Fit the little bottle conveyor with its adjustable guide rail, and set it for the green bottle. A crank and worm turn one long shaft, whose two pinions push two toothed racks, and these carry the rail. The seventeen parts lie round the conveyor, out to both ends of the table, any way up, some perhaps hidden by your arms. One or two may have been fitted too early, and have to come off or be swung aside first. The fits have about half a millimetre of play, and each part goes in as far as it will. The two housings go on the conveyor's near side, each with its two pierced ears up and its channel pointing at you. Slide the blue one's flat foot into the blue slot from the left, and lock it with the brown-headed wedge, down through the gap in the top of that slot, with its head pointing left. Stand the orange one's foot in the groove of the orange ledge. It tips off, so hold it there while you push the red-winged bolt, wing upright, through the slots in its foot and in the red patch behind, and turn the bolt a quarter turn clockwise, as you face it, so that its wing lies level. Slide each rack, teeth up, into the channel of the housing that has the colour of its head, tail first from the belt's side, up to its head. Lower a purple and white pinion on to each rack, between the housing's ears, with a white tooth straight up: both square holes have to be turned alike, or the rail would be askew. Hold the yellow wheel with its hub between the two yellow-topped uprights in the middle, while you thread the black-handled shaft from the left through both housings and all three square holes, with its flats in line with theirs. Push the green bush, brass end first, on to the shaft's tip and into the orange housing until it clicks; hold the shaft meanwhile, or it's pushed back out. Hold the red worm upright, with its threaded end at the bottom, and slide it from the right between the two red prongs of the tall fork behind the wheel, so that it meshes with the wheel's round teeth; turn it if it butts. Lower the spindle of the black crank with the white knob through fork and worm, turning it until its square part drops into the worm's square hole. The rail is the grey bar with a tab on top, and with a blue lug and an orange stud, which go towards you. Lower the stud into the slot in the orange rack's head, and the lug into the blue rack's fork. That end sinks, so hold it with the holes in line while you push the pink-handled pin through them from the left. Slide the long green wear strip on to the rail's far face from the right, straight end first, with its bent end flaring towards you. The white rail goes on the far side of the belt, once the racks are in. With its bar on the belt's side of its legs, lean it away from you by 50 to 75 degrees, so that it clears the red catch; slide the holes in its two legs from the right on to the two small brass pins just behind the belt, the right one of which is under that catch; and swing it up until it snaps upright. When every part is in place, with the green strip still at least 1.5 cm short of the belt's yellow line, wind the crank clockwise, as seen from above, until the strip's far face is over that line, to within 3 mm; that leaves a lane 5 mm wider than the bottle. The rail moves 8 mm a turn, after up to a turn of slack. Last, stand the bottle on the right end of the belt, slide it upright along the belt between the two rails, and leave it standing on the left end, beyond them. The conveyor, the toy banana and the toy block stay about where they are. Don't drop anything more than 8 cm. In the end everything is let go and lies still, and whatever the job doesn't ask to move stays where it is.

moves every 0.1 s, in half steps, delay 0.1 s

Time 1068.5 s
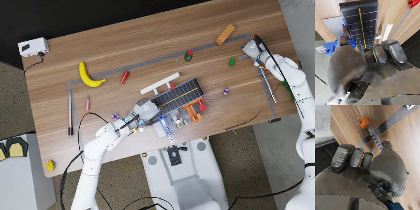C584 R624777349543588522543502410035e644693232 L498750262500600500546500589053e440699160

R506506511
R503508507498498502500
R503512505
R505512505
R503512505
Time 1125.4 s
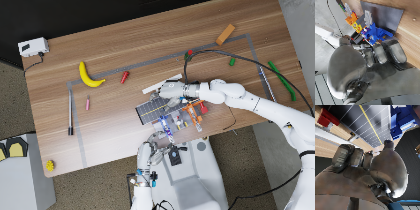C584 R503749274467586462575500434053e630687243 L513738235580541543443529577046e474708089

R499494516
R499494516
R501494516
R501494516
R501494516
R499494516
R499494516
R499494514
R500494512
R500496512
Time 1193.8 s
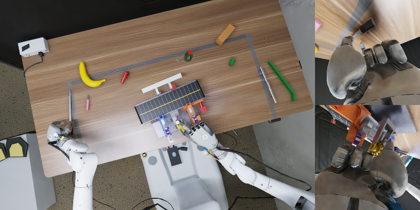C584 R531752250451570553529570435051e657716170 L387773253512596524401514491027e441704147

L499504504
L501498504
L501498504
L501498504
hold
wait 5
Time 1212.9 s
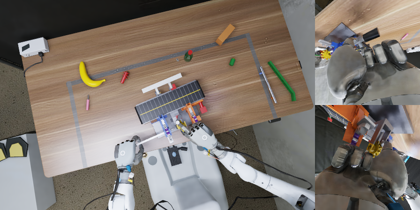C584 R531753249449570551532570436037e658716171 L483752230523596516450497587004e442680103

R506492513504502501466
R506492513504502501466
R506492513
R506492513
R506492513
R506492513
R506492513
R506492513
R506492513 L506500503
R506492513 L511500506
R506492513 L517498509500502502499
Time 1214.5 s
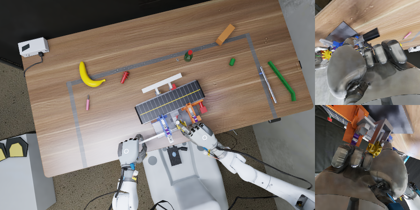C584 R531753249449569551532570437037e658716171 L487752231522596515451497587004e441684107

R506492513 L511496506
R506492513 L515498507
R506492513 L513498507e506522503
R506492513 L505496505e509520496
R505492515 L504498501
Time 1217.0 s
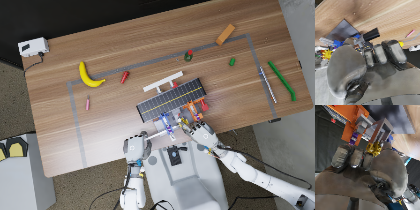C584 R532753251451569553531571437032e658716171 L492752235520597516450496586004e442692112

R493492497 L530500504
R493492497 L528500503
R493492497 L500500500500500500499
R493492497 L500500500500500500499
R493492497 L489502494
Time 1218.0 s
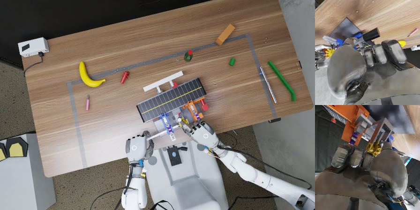C584 R533753251451569553531571437032e658716171 L494751235521596517451495587004e442692112

R493494497 L494508497
R496498497500498500490 L494508497
R500502500498500500490 L494508497
R502500500498500500521 L494508497
R504500501500500500521 L494506497
R506500503500500500540 L494506497
R507498505500500500532 L496504499
R514484492502500500518 L496502499
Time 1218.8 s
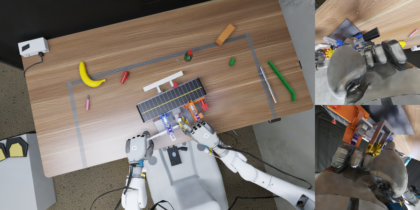C584 R534754252451570553531570436072e659714171 L494751235521596516451496587004e442692112

R519472477502500502505 L496502499
R523460464 L496502499
R528456461 L496502499
R517470473
R505488485
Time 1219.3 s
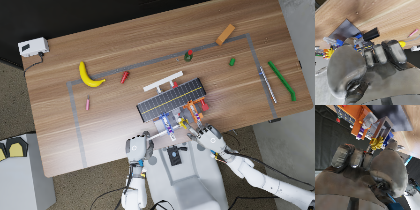C584 R539746246451569553531571436075e664709169 L494751235521596516451496587004e442692112

R499496496
R498492498
R498492500
R496494499
R496494499
R496494499
R496494499
R498494500
R498496498
R498496498
R498496498
R498496498
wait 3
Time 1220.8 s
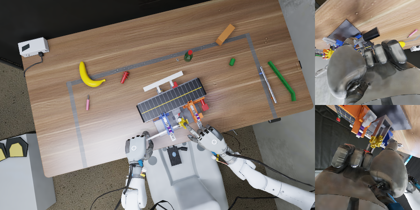C584 R539746246451569553530571436075e666706170 L494752235521596516450496587004e442692112

hold
R514474533490496498481
R528448568480494498481
R539426593482492497473
R537428593482492497483
R536450586485492495474
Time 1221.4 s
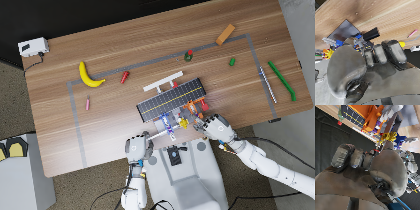C584 R544737258449576540533560427043e671698179 L494752235521596516450496587004e442692112

R534468580487494495482
R536484578484496497493e497494528
R534498578486496497482e489512526
R534512580486496499481
R532520579486496499500
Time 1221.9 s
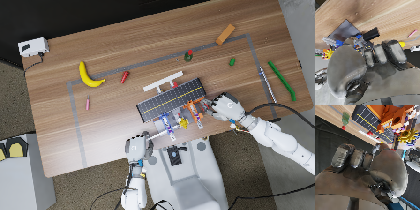C584 R553734276448583522540546421000e671692190 L494752235521596516450496587004e442692112

R529532571486496497500
R526540566488498498500e472534538
R523546561488498498500e467540536
R513524541494500501500
R511524541494500501500
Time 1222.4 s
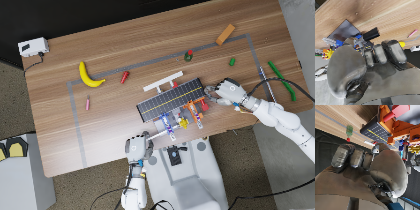C584 R559744289450586511543536418000e666697199 L494752235521596516450496587004e442692112

R513540541490496500500
R520556553488498498500
R513526539
R508524534494500501500
R509532530492498500500
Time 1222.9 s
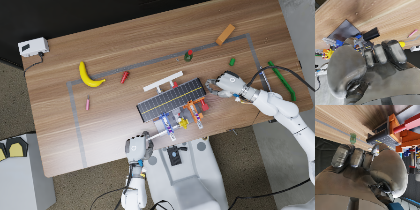C584 R562753296450586504546530416000e659702207 L494752235521596516450496587004e442692112

R512538535492498500500
R508526532496498499500
R505520525496500499500
R497514514
R491514504
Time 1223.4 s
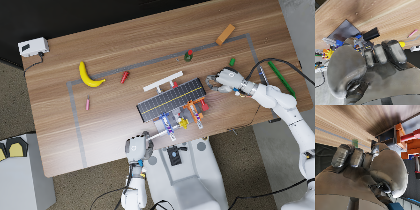C584 R563760302450587499547526416000e654705212 L494752235521596516450496587004e442692112

R490514500
R490512500
R492512500
R492512499
R494512499498500500500
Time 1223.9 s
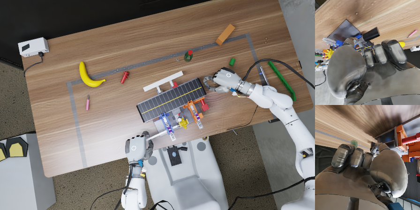C584 R561763301450587498547526416000e651707213 L494752235521596516450496587004e442692112

R498506502
hold
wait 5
R496500497
R493500497
R491498496 L504498503498500502499
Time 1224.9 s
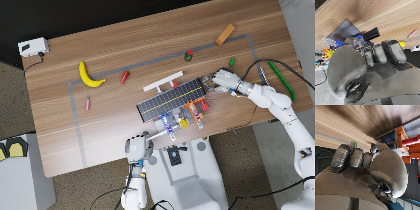C584 R560764301450587498547525415000e651707213 L494752235521596516450496587004e442692113

R491498496 L507496507497500504499
R494498497 L510494510e503520517
L512494510e506522511
L517496509
L521496508
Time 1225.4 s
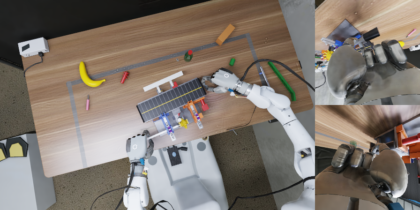C584 R559764301450587498547525415000e651707213 L494752236518597515449496586003e442695115

L522496504
L520496504
R497500495 L518498501
R497500495 L518498499
R497500495 L518498499
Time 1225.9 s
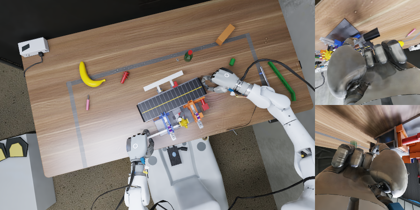C584 R560764302450587498547525415000e651707213 L494752237517597515449496586003e442696116

R497500495 L518498499
R497500495 L518498499
R497500495 L518498499
R497500495 L518498499
R497500495 L518498499
R496500497 L518498499
R496500497 L518498499
R496500497 L518498499
R496500497 L513498496
R496500497 L507498493
R496500497 L507498493
R498500498 L504500491
R498500498 L498500491
R498502498 L497502493
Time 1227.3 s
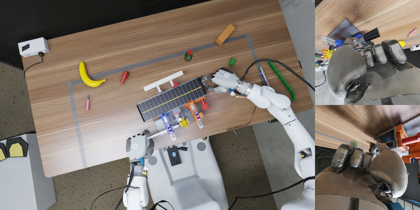C584 R560764302450587498547525415000e651707213 L494751236519597515450496587003e442695114

R496502497 L499504496e505504493
R496502497 Le505506495
R498500498 L502502498
hold
hold
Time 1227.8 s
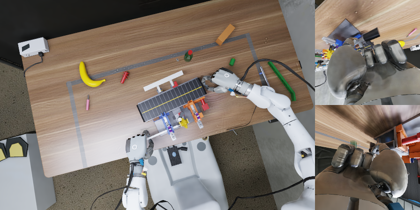C584 R560764301450587498547525415000e651707213 L494751236519597515450496587003e443694113

hold
R496502497
R496502497
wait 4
L500500500500500500524
L500500500500500500524
L500500500500500500515
hold
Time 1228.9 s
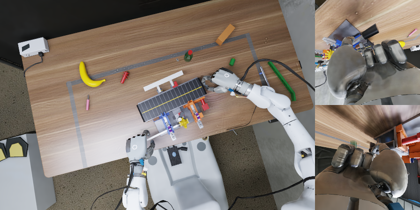C584 R560764301450587498547525415000e651707213 L494751235519597515450497587022e443694113

hold
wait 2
L500490500
L500480500
L498468502
L500466498
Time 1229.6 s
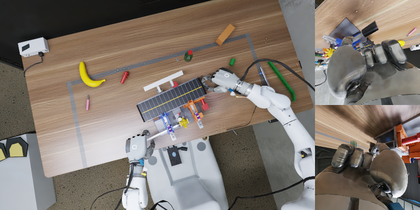C584 R560764301450587498547525415000e651707213 L494748236519597515450497587022e443694113

L500478498
L503494496
L498502498
hold
hold
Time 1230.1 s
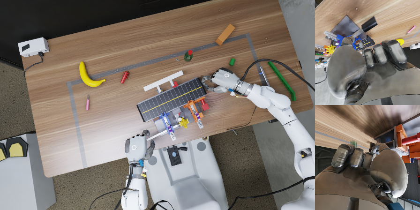C584 R560764301450587498547525415000e651707213 L494745236519597515450497587022e442693114

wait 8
R491500496
R485500495
R479502494
R475502493
R477502492
R476502487
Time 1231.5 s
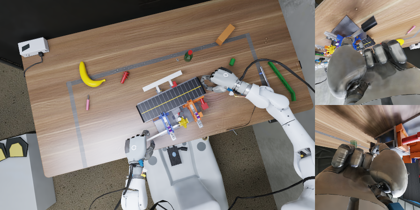C584 R558764302451587499546525415000e650708213 L494745236519597515450497587022e442693114

R472502487
R472502485
R477502483
R481502482
R483502482
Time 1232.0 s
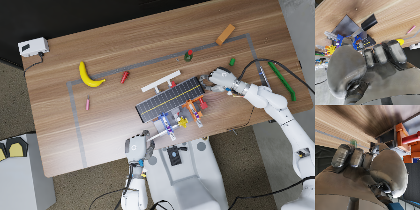C584 R557764303451587500546525415000e650708213 L494745236519597515450497587022e442693114

R483502482
R483504482
R483504482
R483502482
R483502482
R483504482
R483504482
R483502482
R483502482
R483504482
R478504477
R474502475
R471502470
R472504466498494502500
R474504466498494502500
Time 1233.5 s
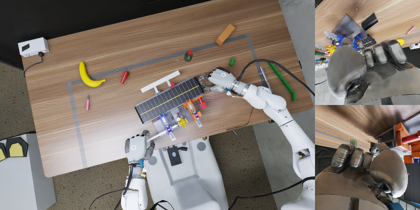C584 R556764303451587500545525414000e650708212 L494745236519597515450497587022e442693114

R475504469498494502500
R479504470498492502500
R481504472497492504500
R484504477498492502500
R487504481498494502500
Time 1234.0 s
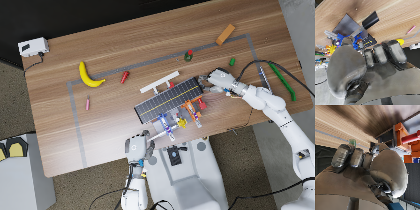C584 R555763302451587500545525414000e650708212 L494745236519597515450497587022e442693114

R489504482498494502500
R487504481498494502500
R487506481
R487506483
R487506483
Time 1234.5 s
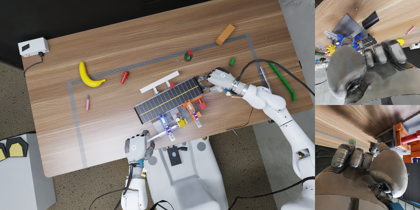C584 R555763302451587500546525415000e650708212 L494745236519597515450497587022e442692113

R487506481
R487506481
R487506483
R487506483
R487506481
R487506481
R487506481
R487506481
R487506483
R487506483 L480500486504500489509
R487506481 L459500472510502478509
R487506481 L463526458501498484505
R487506481 L470546445493494482509
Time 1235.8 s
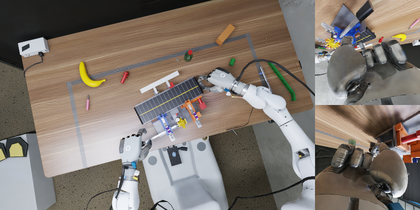C584 R555763302451587500546525415000e650708213 L489743234528594520452495587030e446689102

R487506483 L472516464502498480509
R487506483 L459510470503496482505
R487506481 L472514478500496490500
R487506481 L479510484501498492509
R487506481 L482502486504500491509
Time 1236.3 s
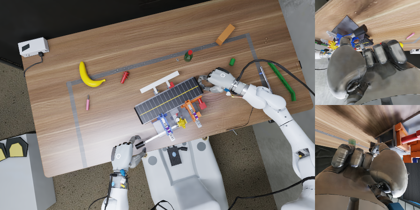C584 R555763302451587500546525415000e650708213 L484745228538590522452499588040e453688091

R487506483 L478504488504498491505
R487506483 L480506488503498493500
R487506481 L481504490501498492500
R487506481 L483502491501498492500
R487506483 L483502491503498494500
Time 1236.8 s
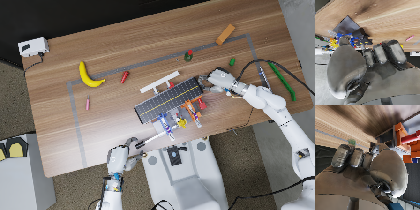C584 R555763302451587500546525415000e650708213 L480745226545586525452500588046e456687088

R487506483 L487502491
R487506481 L493502497
R487506481
R487506483
R487506483
R487506481
R487506481
R487506481
R487506483
R487506483
R487506481
R487506481
R487506481
R487506483
R487506481 L504512503
R487506481 L507522505500500498500
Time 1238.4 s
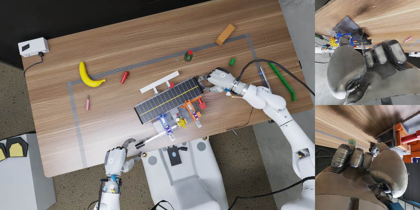C584 R555763302451587500546525415000e650708213 L479745225546585526451500587046e457687087

R487506483 L507526505
R487506483 L505518507
R487506481 L505510505
R487506481 L505508505
R487506483 L505512505
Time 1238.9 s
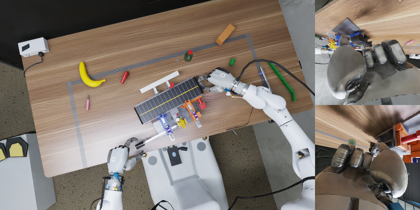C584 R555763302451587500546525415000e650708213 L481750226547584526451500587046e456690089

R487506483 L505514505
R487506481 L505512505
R487506481 L503508505
R487506483 L502502502502500500460
R487506483 L500500502502500500460
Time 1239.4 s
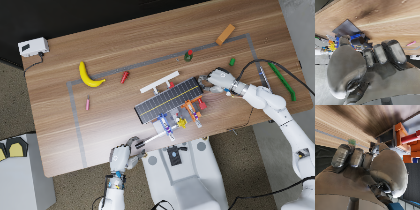C584 R555763302451587500546525415000e650708213 L482753227547584527451500587022e456691090

R487506481 L500502500500502500479
R487506481 L500502500500502500484
R487506481 L502500498500500500484
R487506483 L502500498500500500484
R487506483
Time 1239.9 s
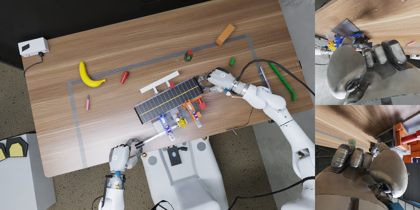C584 R555763302451587500546525415000e650708213 L482753227547584527451499587019e456691090

R487506481
R487506481
R487506481
R487506483
R487506483
R487506481
R487506481
R487506481
R487506483
R487506483
R487506481
R487506481
R488506486 L504500501
R490506488 L507500503
R490506488 L509500506
R490506486 L511500506
R490506486 L515498507
R490506486 L517498507
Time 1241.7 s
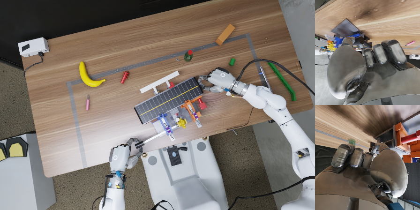C584 R555763302451587499546525415000e650708213 L482753227546584527450499587019e456691090

R490506486 L521498508
R490506486 L525498509
R490506486 L523498508
R490506486 L523500506
R490506486 L523498506
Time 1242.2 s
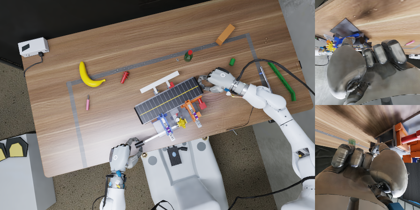C584 R555763302451587499546525415000e650708213 L482753228545585528450499586019e456691090

R490506486 L523498506
R490506486 L523498506
R490506486 L523500506
R490506486 L523500506
R490506486 L523498506
R490506486 L523500506
R490506486 L523500506
R490506486 L523500506
R490506486 L523500506
R490506486 L523500506
R490506486 L516500501
R490506486 L509500498501502496490
R490506486 L509500498
R490506486 L503498494
R490506486 L499496494500502500490
R490506486 L497494495497502504490
R490506486 L496492499495502507490
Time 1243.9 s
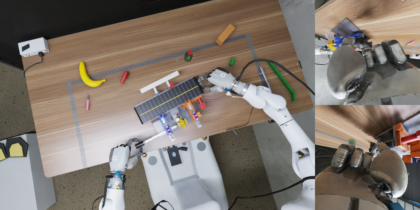C584 R555763302451587499546525415000e650708213 L482752227546584527450499587019e456691090

R490506486 L500488500497502507490
R490506486 L500488500496500509490
R490506486 L500492500497500506490
R490506486
R490506486
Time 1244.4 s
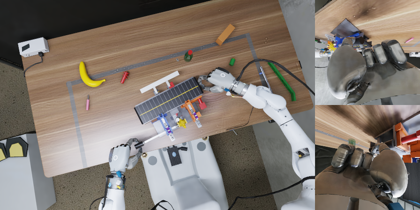C584 R555763302451587499546525415000e650708213 L481750227542587525451499587019e455689090

R490506486
R490506486
R490506486
R490506486
R490506486
R490506486
R490506486
R490506486
R490506486
R490506486
R490506486 L504500501
R490506486 L508502501
R490506486 L511502504
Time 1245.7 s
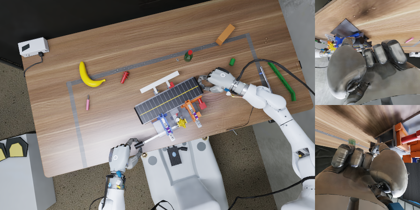C584 R555763302451587499546525415000e650708213 L482750227542588524451499587019e455689090

R490506486 L513500507
R490506486 L507498505
R490506486 L504498503
R490506486
R490506486
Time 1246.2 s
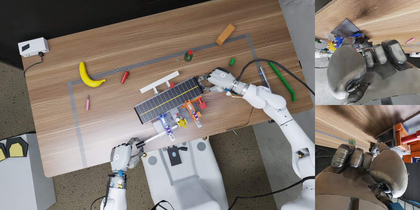C584 R555763302451587499546525415000e650708213 L483750228542588524451499587019e455690091

R490506486
R490506486
R490506486
R490506486
R490506486
R490506486
R490506486
R490506486
R490506486
R490506486 L504502501500498498490
R490506486 L507502503
R490506486 L509500506
R490506486 L509500506
R490506486 L503498505
R490506486
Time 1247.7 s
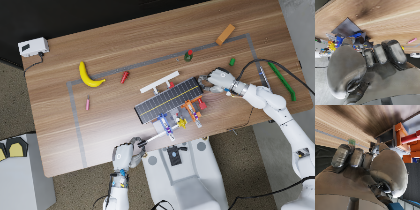C584 R555763302451587499546525415000e650708213 L485750228542587525451499587019e455691091

R490506486
R490506486
R490506486
R490506486
R490506486
R490506486
R490506486
R490506486
R490506486
R490506486
R490506486
R490506486 L504502501
R490506486 L507502503
R490506486 L509500504
R490506486 L509500504
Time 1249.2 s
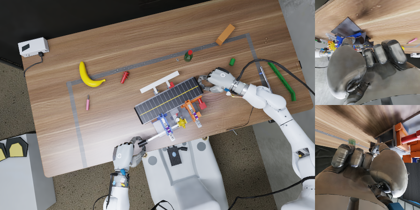C584 R555763302451587499546525415000e650708213 L485750229542587525450500587019e455691092

R490506486 L509500504
R490506486 L509500504
R490506486 L506500503
R490506486 L504500501
R490506486
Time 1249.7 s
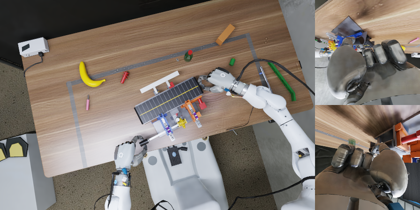C584 R555763302451587499546525415000e650708213 L487750230542587525450499587019e454692093

R490506486
R490506486
R490506486
R490506486
R490506486
R490506486
R490506486
R490506486
R490506486
R490506486
R490506486 L509500506
R490506486 L519500510
R490506486 L524500515
R490506486 L524500515
R490506486 L514500511
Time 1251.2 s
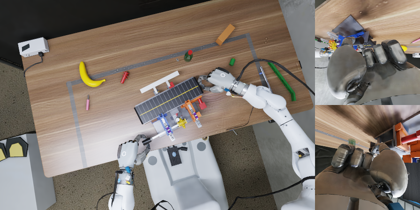C584 R555763302451587499546525415000e650708213 L491751232542587525450499587019e454694095

R490506486 L511498508500502498490
R490506486 L511500508
R490506486 L513500509
R490506486 L507500507
R490506486 L509498508
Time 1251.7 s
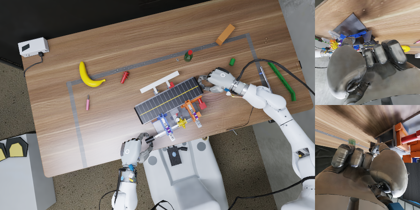C584 R555763302451587499546525415000e650708213 L494751233543587525451500587019e453696097

R490506486 L511498508
R490506486 L513498509
R490506486 L507498505
R490506486 L504498503
R490506486
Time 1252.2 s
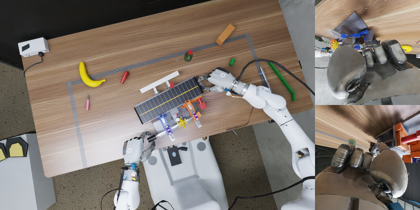C584 R555763302451587499546525415000e650708213 L496751235543587525451500587019e453697099

R490506486
R490506486
R490506486
R490506486
R490506486
R490506486
R490506486
R490506486
R490506486
R490506486
R490506486 L506500503
R490506486 L513500507
R490506486 L515500509
R490506486 L511500508
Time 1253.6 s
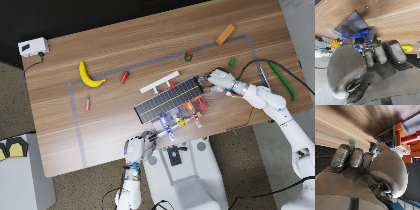C584 R555763302451587499546525415000e650708213 L498751236543587525451500587019e453698100

R490506486 L509500508
R490506486 L511500506
R490506486 L513500509
R490506486 L509500506
R490506486
